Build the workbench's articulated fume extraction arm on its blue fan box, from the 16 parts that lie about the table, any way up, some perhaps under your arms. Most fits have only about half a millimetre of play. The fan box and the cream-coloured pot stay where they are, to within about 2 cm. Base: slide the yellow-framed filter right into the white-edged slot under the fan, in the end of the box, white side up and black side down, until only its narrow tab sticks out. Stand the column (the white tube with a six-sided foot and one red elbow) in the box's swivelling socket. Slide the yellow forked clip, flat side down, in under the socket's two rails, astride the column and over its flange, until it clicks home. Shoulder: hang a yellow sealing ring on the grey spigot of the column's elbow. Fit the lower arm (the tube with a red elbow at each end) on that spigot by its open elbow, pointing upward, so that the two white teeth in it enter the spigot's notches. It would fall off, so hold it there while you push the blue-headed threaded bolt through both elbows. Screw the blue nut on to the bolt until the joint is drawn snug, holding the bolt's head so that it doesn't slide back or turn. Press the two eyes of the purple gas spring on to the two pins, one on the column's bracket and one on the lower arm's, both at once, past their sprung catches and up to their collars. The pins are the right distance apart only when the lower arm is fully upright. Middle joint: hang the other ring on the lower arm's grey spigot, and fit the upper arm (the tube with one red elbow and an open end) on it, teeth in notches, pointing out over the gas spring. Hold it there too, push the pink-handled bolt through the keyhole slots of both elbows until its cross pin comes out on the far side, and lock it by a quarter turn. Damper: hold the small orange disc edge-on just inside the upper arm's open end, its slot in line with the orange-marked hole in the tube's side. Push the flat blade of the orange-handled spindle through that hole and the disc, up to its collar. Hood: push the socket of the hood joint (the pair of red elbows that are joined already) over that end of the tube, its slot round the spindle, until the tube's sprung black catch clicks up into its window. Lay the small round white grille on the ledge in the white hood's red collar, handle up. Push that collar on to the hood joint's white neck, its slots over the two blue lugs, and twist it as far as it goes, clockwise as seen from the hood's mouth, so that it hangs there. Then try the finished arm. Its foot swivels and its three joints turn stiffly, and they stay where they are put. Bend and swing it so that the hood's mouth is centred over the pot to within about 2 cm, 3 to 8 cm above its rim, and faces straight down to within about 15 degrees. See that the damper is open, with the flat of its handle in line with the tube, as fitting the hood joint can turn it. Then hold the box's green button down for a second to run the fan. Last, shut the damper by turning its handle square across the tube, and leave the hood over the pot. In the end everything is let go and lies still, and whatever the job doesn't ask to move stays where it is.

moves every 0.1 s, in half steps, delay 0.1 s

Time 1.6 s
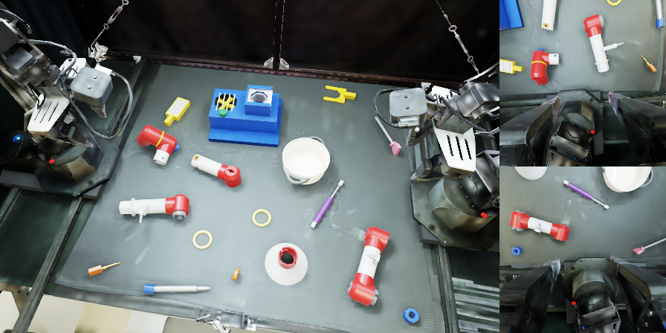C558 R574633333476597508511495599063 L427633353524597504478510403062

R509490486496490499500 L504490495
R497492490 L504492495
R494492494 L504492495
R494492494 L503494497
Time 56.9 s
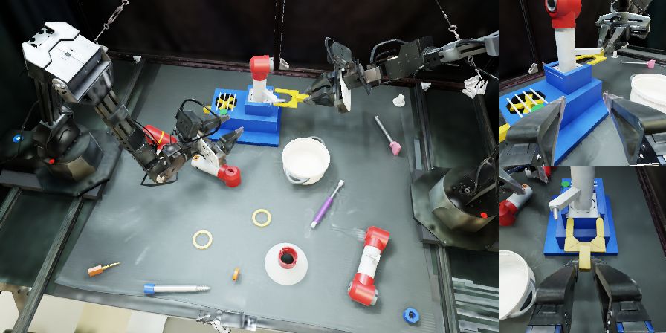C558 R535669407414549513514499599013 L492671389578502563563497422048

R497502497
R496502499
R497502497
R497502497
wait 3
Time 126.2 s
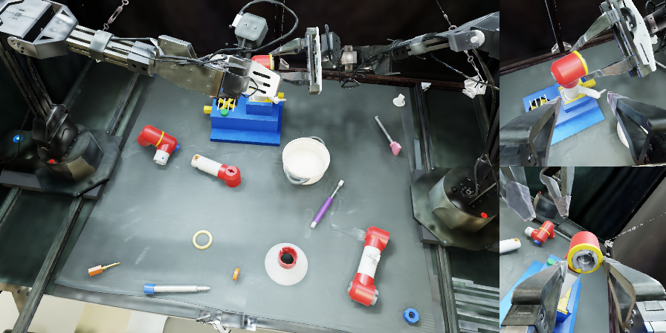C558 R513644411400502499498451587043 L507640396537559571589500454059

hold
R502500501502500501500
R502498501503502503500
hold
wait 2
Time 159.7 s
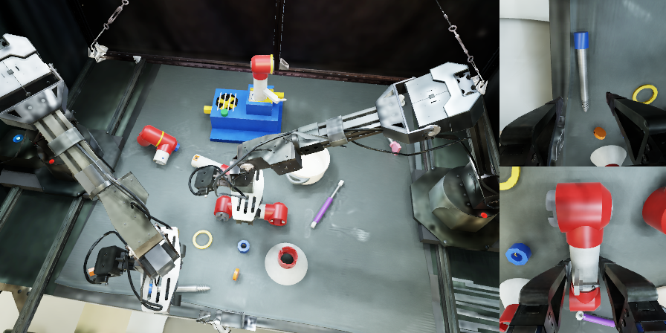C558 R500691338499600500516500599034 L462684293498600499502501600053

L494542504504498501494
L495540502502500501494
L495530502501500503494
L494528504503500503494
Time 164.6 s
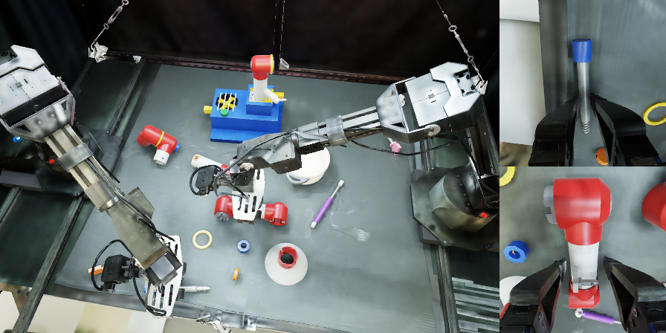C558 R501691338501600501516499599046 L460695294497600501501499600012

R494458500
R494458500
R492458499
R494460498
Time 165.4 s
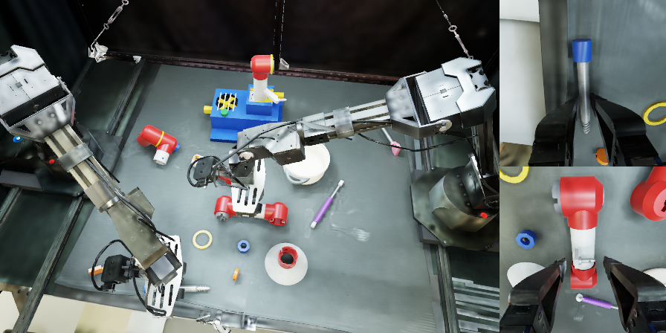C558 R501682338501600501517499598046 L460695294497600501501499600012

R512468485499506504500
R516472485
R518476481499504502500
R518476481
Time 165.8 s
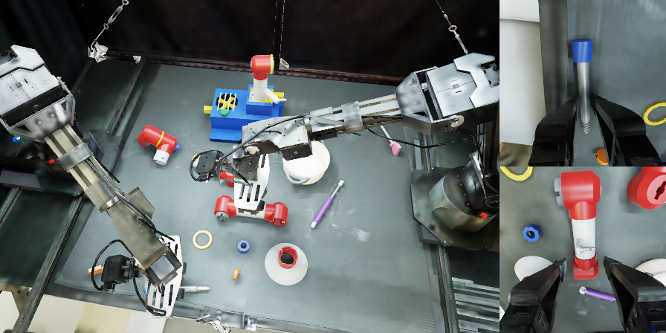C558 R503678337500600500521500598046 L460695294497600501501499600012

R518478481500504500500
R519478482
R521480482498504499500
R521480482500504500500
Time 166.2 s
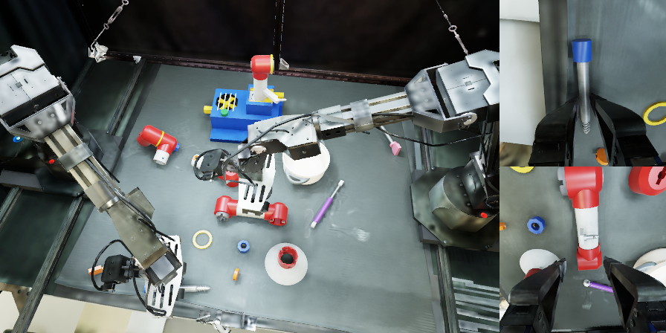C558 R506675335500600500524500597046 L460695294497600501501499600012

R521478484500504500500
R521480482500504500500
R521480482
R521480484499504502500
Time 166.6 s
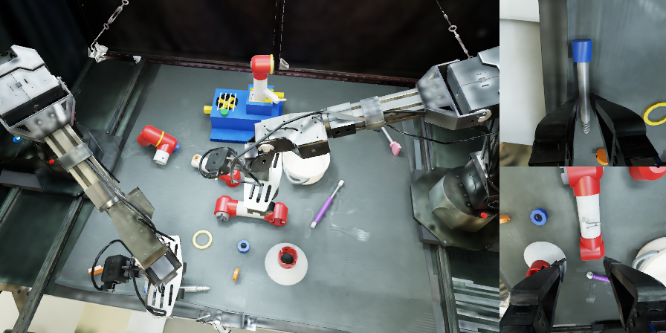C558 R509671333500600500527500596046 L460695294497600501501499600012

R521480484497504501500
R521482484498504499500
R521482484500504500500
R523484483500504500500
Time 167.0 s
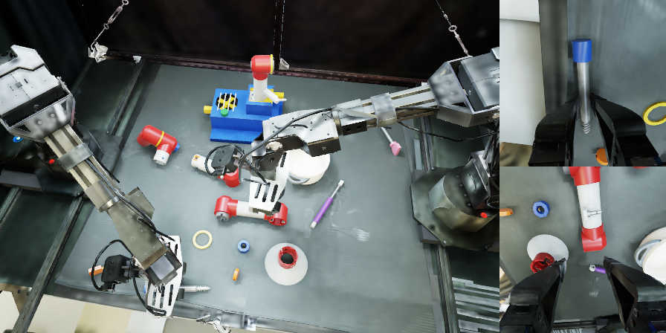C558 R511669331500600499530501595046 L460695294497600501501499600012

R523484483500504500500
R524482485
R527484484499504497500
R517488487
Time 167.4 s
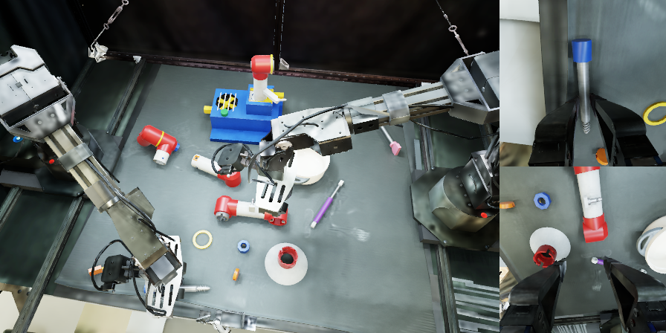C558 R515666330500600499533501594046 L460695294497600501501499600012

R510496491
R506500494
R506500494
R505498493
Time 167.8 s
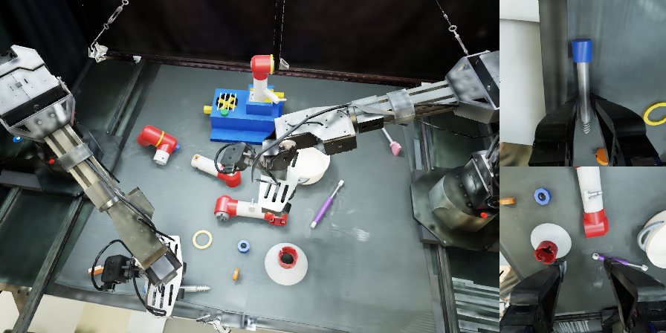C558 R516665329500600499534501594046 L460695294497600501501499600012

R504500495
R501500496
hold
hold
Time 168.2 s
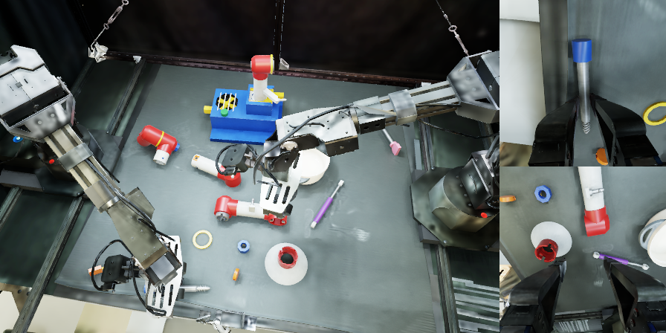C558 R517665328501600498534501594046 L460695294497600501501499600012

hold
R510492495499502502500 L500482500
R520486490500506500500 L500462500
R531480486500508500500 L502442501498496499490
R538476484500510500500 L506424500494494498490
R552470480498512499500 L512436502489478500490
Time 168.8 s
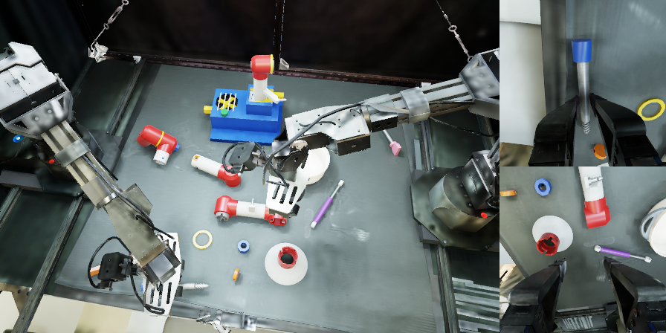C558 R520662327500600498538502593046 L460690294496600502501498600012

R566466477499514497500 L521452508485462501490
R583462477496520499500 L531464515480446501490
R594460475494524498500 L531466520478438503490
R592460480482526502500 L532466524476432506490
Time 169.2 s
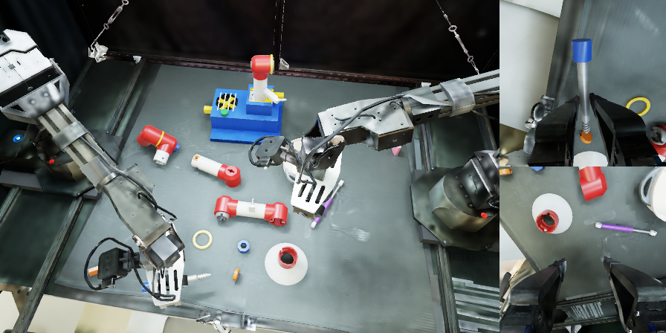C558 R535654322499600496550504586046 L464683296495599491472508596012

R589462483472528507500 L531466526476432508490
R540464500460528522500 L532466529476430508490
R492464516454528534500 L533464527476428508490
R444462543458524544500 L532464529475428510490
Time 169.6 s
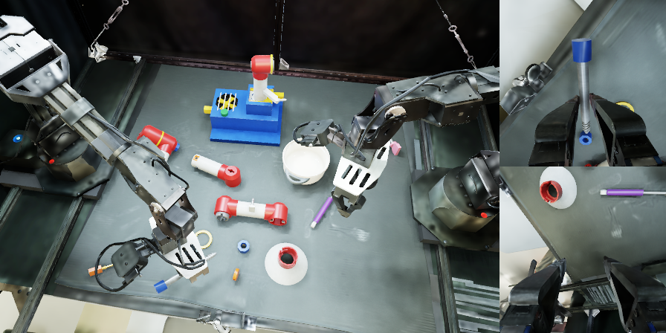C558 R544646320485596475560529575046 L469678300497597475433516573012

R420460562464524551500 L534462529473430509490
R412454583476526555500 L535462534473430509490
R416448597482528555500 L535462534473430509490
R429448606490530550500 L536460536472430511490
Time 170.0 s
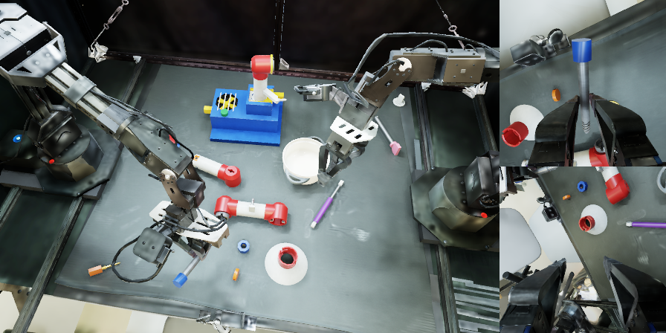C558 R533638330454582465555557561046 L474674305503593463410519540012

R439450614496532547500 L533464538474430514490
R449464599500528536500 L536462541472430513490
R455480584501524528500 L536462543472432511490
R458506544501514515500 L536462547470430512490
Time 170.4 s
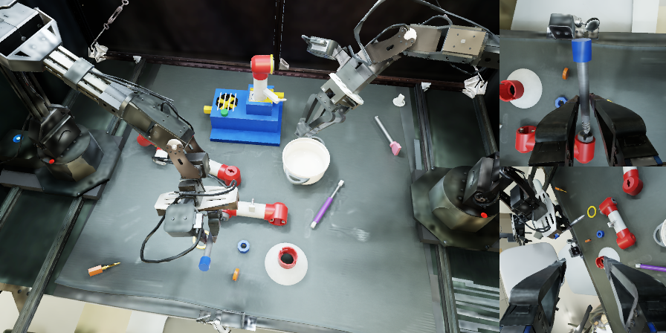C558 R523628348428565474546572552046 L480668311514587452401513496012

R459524519500506506500 L535462549470430512490
R471528504 L535460551470432512490
R484522498 L534460553468434512490
R491516501 L533462555467434514490
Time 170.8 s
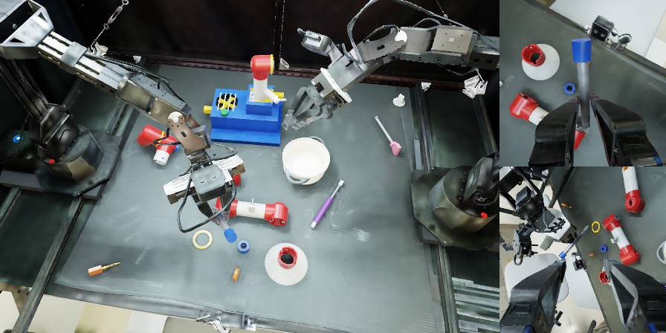C558 R518629351423560478544574550046 L486662319528580446411500454012

R492514504 L534462559467432514490
R495516502 L531462562465434513490
R494516504 L527464565464434512490
R494508504 L525466566464436510490
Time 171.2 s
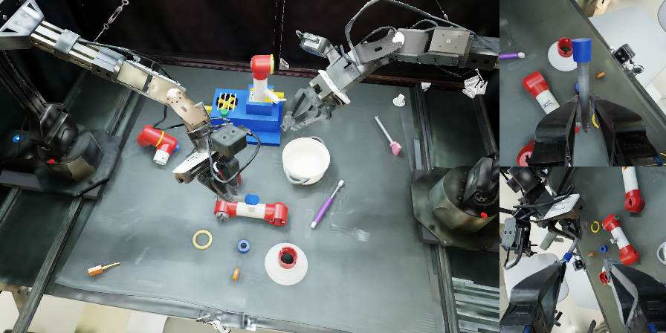C558 R518630351424561478544574550046 L492656328543572445438479424012

R497504501 L525466566467438509490
L519472558471448509490
L514478550475458506490
L510482542479466505490
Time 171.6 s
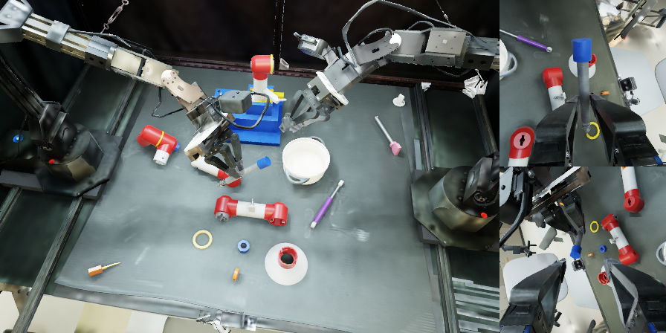C558 R517631351424561477545574550047 L496651339557565449470459414012

L509482539482470504490
L505490527489482502490
L501494515496492499490
L500496506
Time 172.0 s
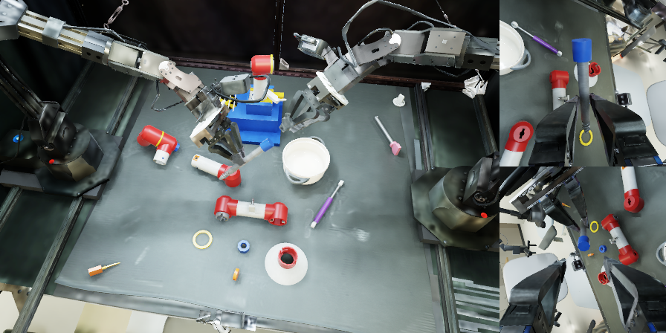C558 R517631351424561477545574550047 L497649344562562452484450415012

L501496504
hold
L499498504
L499500504
hold
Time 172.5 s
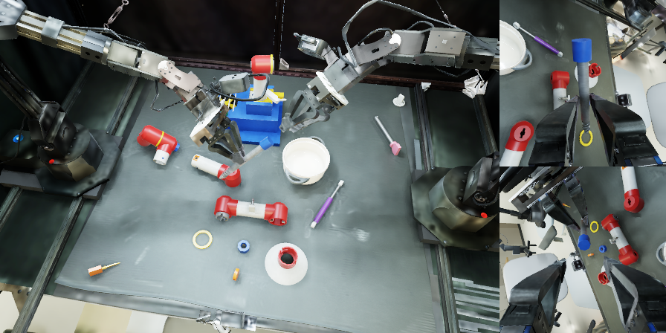C558 R517631351424561477545574550047 L497649344563561453484450415012

hold
hold
R484510496500500500490
R471520492500500500490
R472518490500498500494
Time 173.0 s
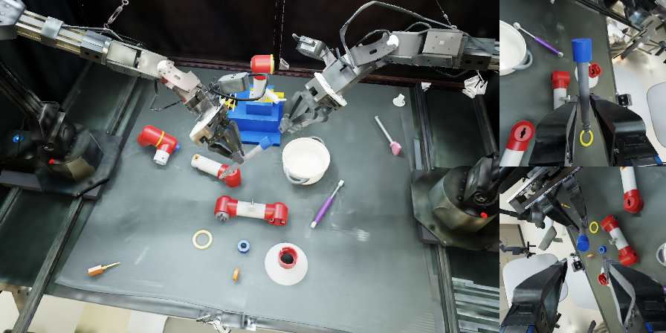C558 R515633351425562477545574550038 L497649344563561453484450415012

R474512489
R477510492
R479508492
R485502495
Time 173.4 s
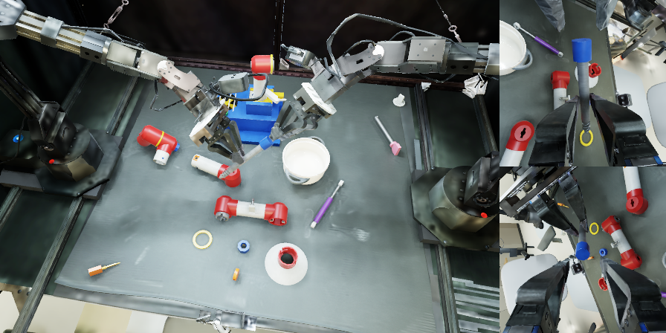C558 R512636350425562477545574550038 L497649344563561453484450415012

R486502497
R487502495
R485502495
R489498496
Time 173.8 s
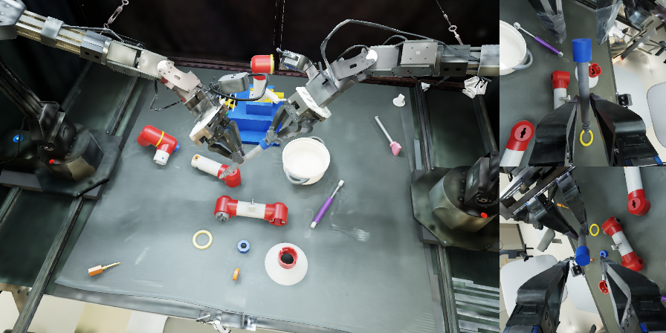C558 R510638349425562477546574550038 L497649344563561453484450415012

R491498497
R491500497
R492498497
R494494498
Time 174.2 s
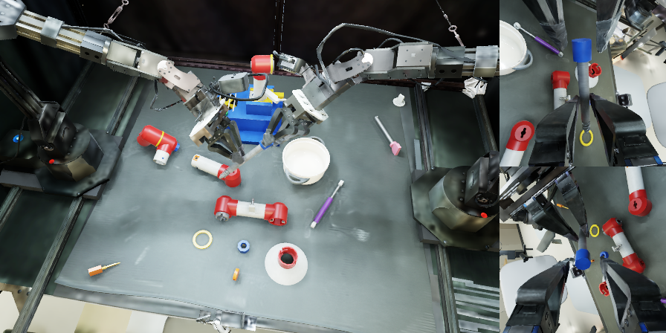C558 R508639349425562477546574550038 L497649344563561453484450415012

R496494499
R496494499
R498494499
R497492497
R498492499
hold
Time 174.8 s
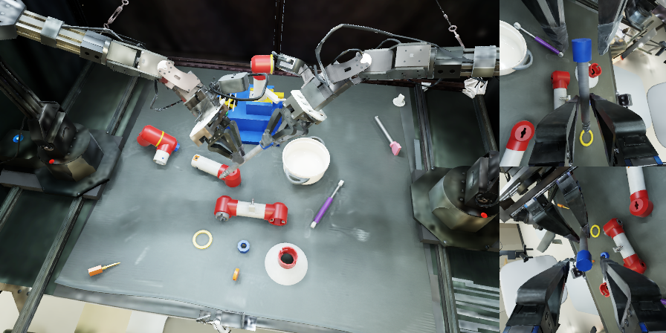C558 R508639349425562477545574550038 L497649344563561453484451415012

hold
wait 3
R500498500500500500462
R500498500500500500462
R500500500500500500477
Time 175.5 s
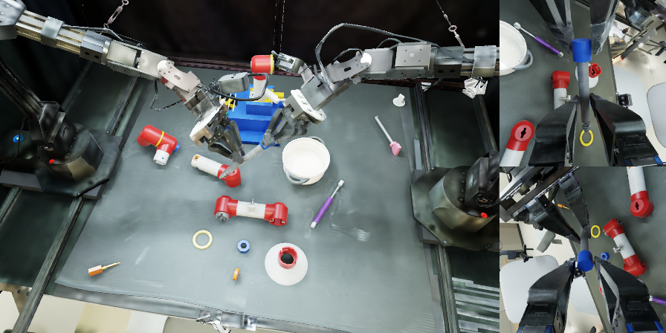C558 R508639349425562477545574550021 L497649344563561453484451415012

R500500500500500500482
R500500500500500500482
R500500500500500500482
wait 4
L500500500499498502516
L500500500499500502516
L500500500500500500512
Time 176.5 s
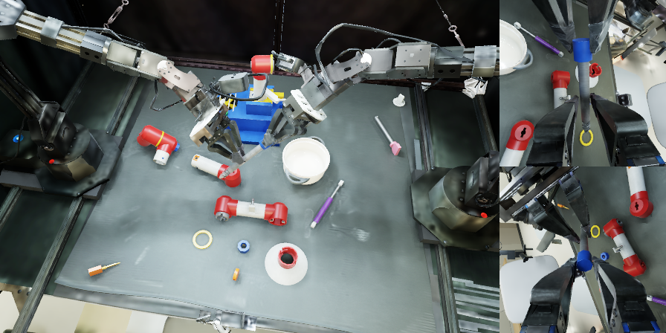C558 R508639349425562477545574550019 L497649344563561453485450415020

hold
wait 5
L495494502
L489490507
L474476518
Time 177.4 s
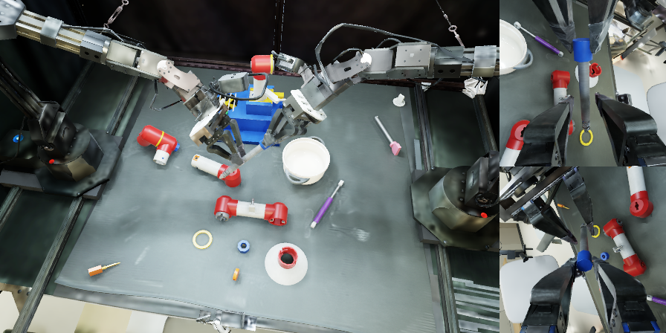C558 R508639349425562477545574550019 L497648345563561453484450415026

L462466529
L452458538
L448456538
L464474528
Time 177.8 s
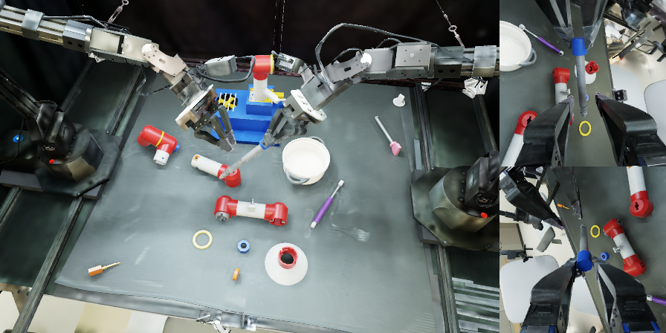C558 R508639349425562477545574550019 L490640350564560453484450415026

L483492513
L491506501
L496506501
L496508501
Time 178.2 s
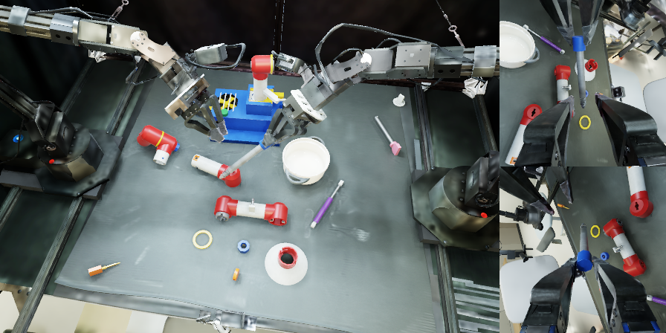C558 R508639349425562477545574550019 L488639352564561453484451415026

L496508501
L497504501
hold
hold
hold
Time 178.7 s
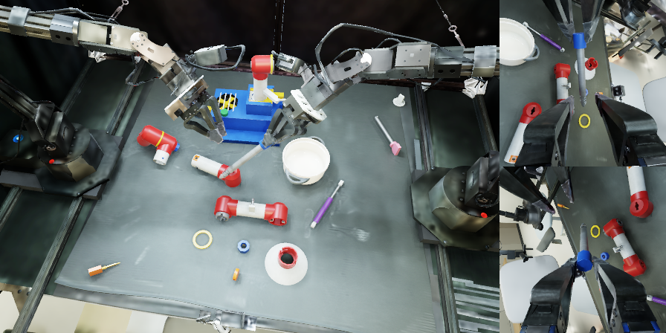C558 R508639349425562477545574550019 L487639352563561453484450415026

R508512518501498498490 L500502500500500500526
R519524537503496497490 L500502500500500500526
R533540563503492497490 L500500500500500500514
R545556580502490494490
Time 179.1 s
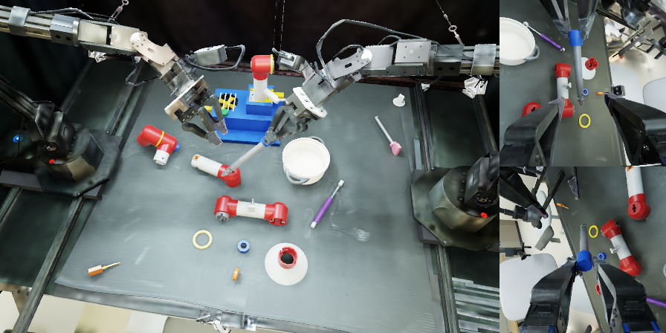C558 R509639352425562476542573554019 L487639352563561453484450415051

R558564587499490496490
R565562585496490499490
R569552580495488507490
R569544578494490511490
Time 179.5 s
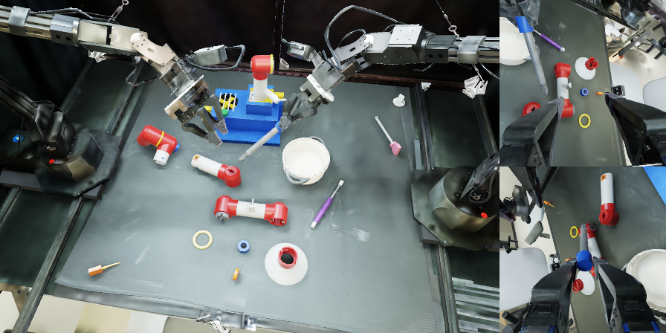C558 R518647368426562472537571560019 L487639352563561453484450415052

R571534575496492518490 L507512488504506508500
R572528571496494522490 L513524475507512515500
R575518568498498529490 L521542459513522528500
R576510566500500534490 L526554446519528537500
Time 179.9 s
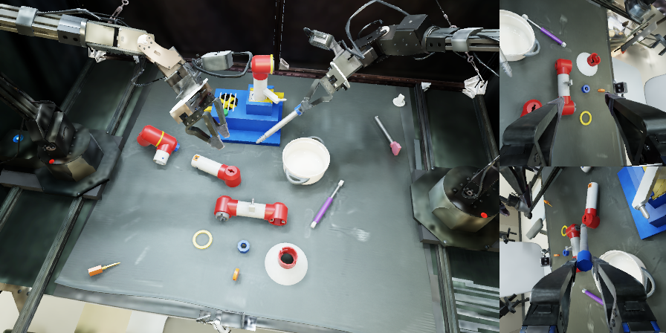C558 R530651382421553469524573564019 L489643350557567452486451414052

R579504565505504538490 L527566448526528539500
R582498566507506541490 L526576452530526541500
R582492562510510542490 L526582463536522541500
R581488557513514541490 L526584469541520538500
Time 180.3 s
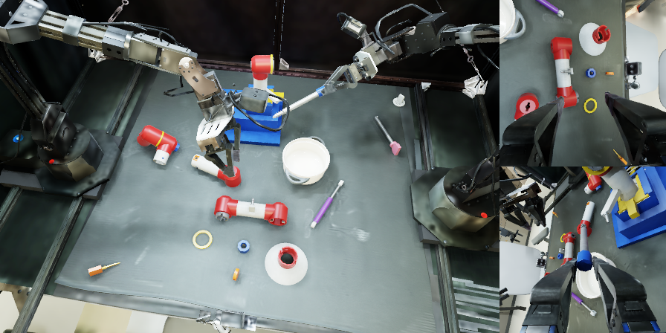C558 R544650396410535474507571570019 L493656342531585457484460410052

R583484553517518540490 L525580473545516533500
R585482552521520542490 L525578479547512530500
R581482546521520537490 L524566485545508523500
R574484537517520534490 L522554491541506517500
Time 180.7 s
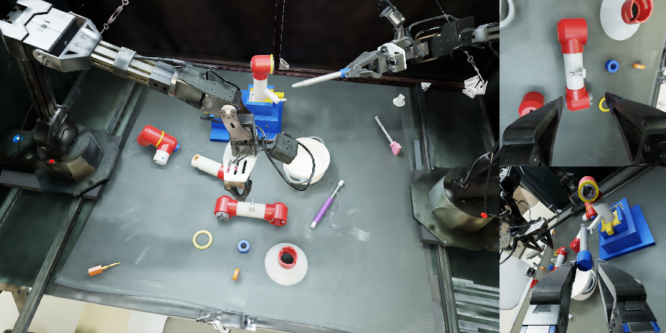C558 R559646407402515488499559581019 L497672339507598480484481403052

R558488523514516526490 L519536494533504510500
R546490514510514520490 L517522495524502504500
R525498503502508511490 L511506493515502501500
R510502497497504508490 L508496496507502498500
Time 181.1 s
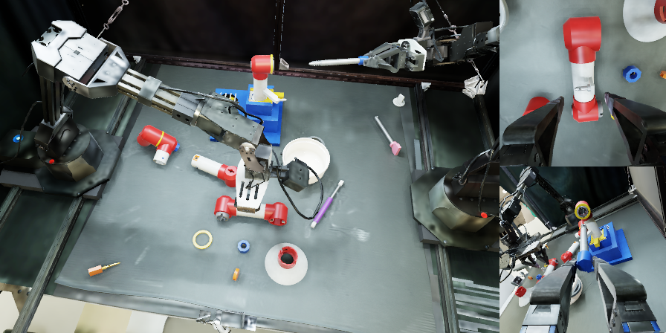C558 R569643413400502498500549587019 L499680338498600498484498401052

R503504492494500504490 L506490496
R501506492494500504490 L506488496
R501506492495500502490 L504488495
R501506492 L504490495
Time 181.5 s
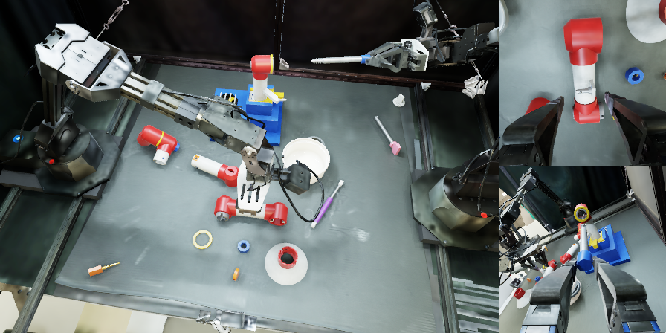C558 R569643413400501499500549587019 L499681338498600500483499401052

R500504494 L504490495
R499502496 L502492494
L501494498
L502494501
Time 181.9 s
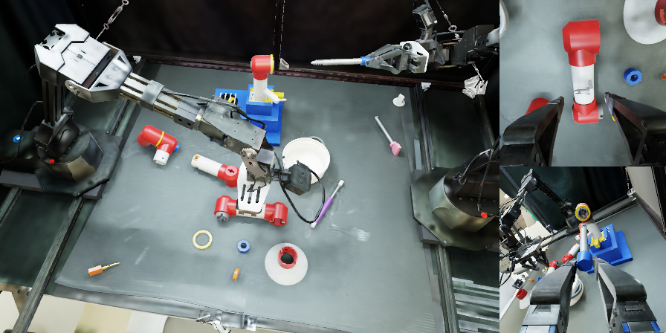C558 R569644412400500499499550587019 L500680338499600500483500402052

L502494501
L503494499
L501496498
L500496500
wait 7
L498520499
L498536499502500501500
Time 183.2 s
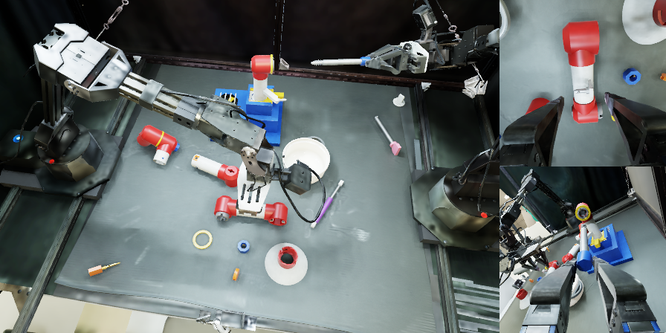C558 R569644412400500499499550586019 L500680338500600500483500402052

L496542501
L493548502
L490552503502500505500
L490550505502500507500
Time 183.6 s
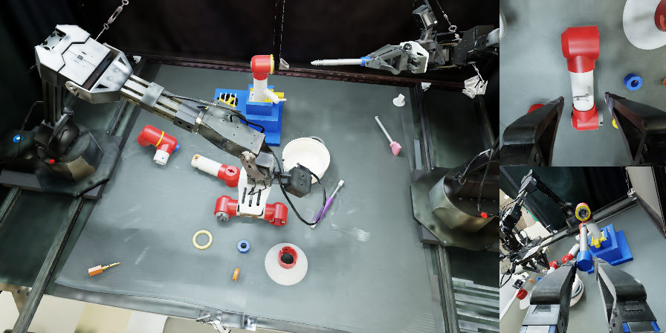C558 R569644412400500499499550586019 L501684337502600500483500402052

L490542505502500507500
L490536505502500505500
L492536505502500505500
L490538503502500505500
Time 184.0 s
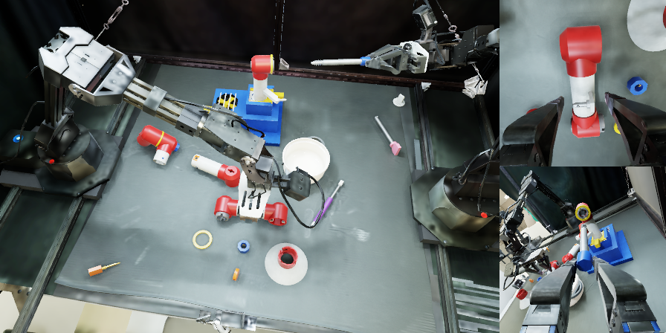C558 R569644412400500499499550586019 L501686337502600500483500401052

L490538505502500507500
L490532505502500507500
L490532505502500507500
L490534505502500505500
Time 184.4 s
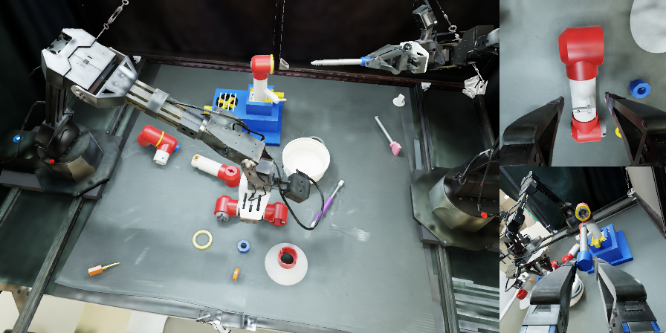C558 R569644412400500499499550586019 L501688337501600500483500401052

L490530503
L490526503
L490526505502500507500
L489526507502500507500
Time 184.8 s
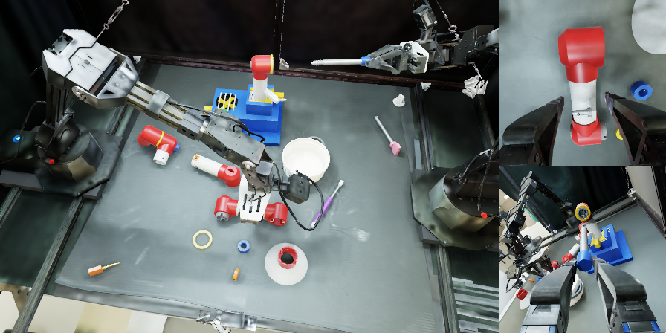C558 R569644412400500499499550586019 L501689337502600500483500401052

L490524505502500507500
L492518505
L494512504
L497504501
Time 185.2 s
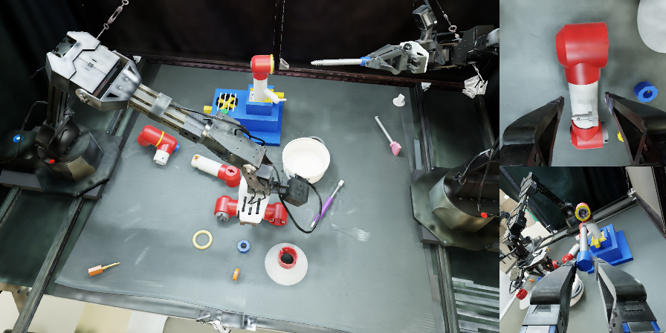C558 R569644412400500499499550586019 L500692337499600501483501401052

hold
hold
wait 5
L500500500500500500460
L500500500500500500460
